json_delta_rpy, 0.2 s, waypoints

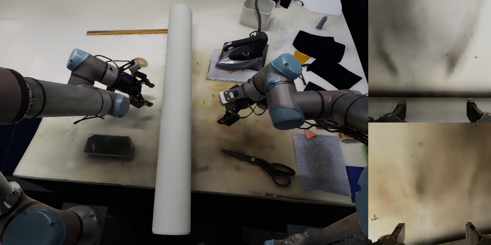R 449 -76 69, -2 49 -87, -99 12 9, 87. L 518 203 57, 5 -70 -71, 100 7 0, 87. Camera 73 -1 773, 42 8 -90, 9 -99 -5

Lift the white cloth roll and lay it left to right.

{"right": {"position": {"x": 76.1, "y": 72.8, "z": -9.5}, "rotation": {"roll": 14.9, "pitch": -6.1, "yaw": 8.5}}, "left": {"position": {"x": -0.1, "y": -0.1, "z": 0.2}, "rotation": {"roll": -0.1, "pitch": -0.1, "yaw": 0.0}}}
